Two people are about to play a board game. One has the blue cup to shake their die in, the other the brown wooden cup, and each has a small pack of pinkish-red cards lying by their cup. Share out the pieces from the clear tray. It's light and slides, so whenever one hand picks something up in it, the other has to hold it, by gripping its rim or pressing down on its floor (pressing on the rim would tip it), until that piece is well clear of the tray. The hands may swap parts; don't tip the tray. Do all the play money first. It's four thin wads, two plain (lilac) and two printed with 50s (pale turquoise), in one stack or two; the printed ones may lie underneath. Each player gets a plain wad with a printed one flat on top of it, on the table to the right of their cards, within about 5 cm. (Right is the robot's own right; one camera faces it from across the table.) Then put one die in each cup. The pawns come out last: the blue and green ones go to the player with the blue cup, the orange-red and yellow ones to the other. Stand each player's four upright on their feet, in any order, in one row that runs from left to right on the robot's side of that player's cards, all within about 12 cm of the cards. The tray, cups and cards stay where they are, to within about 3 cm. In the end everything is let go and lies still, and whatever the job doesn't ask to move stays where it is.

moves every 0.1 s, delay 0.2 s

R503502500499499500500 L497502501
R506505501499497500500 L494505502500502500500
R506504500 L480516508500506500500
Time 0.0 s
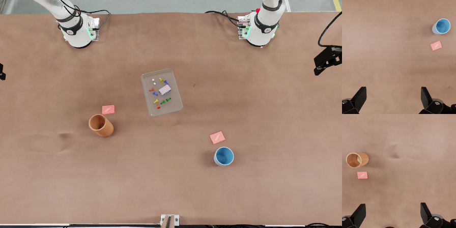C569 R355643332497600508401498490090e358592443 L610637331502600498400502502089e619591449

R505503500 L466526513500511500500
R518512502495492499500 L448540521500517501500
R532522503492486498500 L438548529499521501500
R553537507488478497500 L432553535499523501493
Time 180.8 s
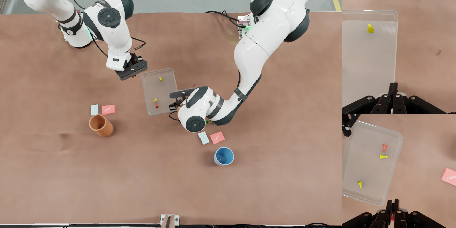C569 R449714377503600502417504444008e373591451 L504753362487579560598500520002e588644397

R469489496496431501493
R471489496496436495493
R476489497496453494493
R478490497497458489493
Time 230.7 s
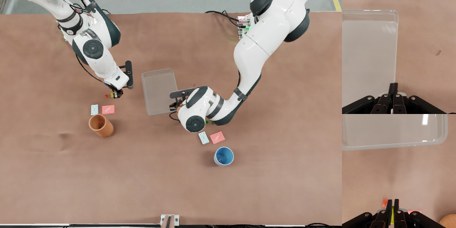C569 R429736366504600505525503403007e371595437 L504753362488579560598500520002e588644397

R475495511503473489493
R472495510507472485493
R473495509507475486493
R468496511515479479493
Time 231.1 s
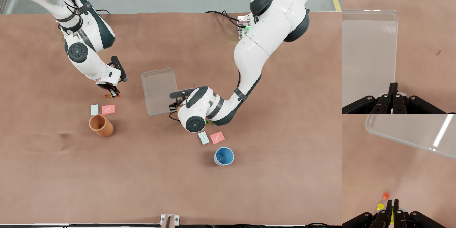C569 R425736367513599510552502415007e368594438 L504753362488579560598500520002e588644397

R468496512524482472493
R467496510531488466493
R467500503535495462493
R470506500538499461493
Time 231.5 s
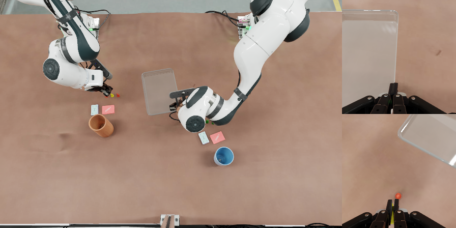C569 R416735372530590532571501429007e363596434 L504753362488579560598500520002e588644397

R472510500539501461493
R477516500538501463493
R480520499536501465493
R487525498528500472493
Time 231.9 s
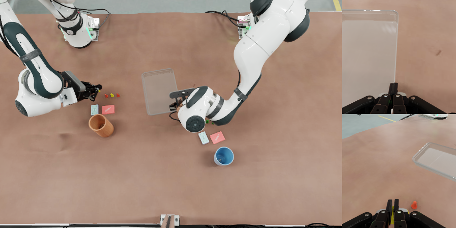C569 R404734374557556561573500432007e348609415 L504753362488579560598500520002e588644397

R491527497521499480493
R496525498512498489493
R497520499505497495493e482540488
R496513500501496499493e484523496
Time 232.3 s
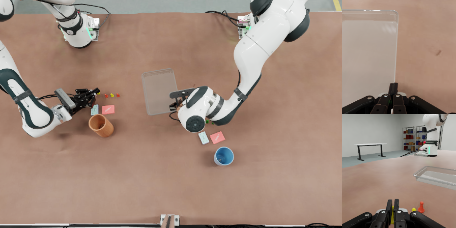C569 R400744374570518569570499429007e334634397 L504753362488579560598500520002e588644397

R495506501500496501493
R494502501500497502493
R494501502500497503493
R495500503500497503493e486503504
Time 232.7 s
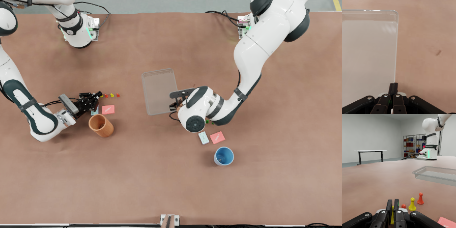C569 R401750373570512570571498429007e331645393 L504753362488579560598500520002e588644397

R496498504501497503493e487502505
R496497503501498503493
R496498502501499503493
R495498502501498504493
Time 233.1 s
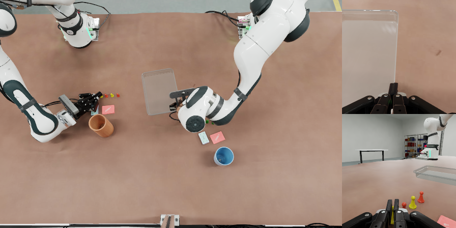C569 R400751373570512571571497430007e330646393 L504753362488579560598500520002e588644397

R496498503501498504493
R497497503501498504493
R497497503501498504493
R496497503501498504493
R496498503501498504493
R496498503501498504523 L500500500500500500523
R496498503501498504523 L500500500500500500524
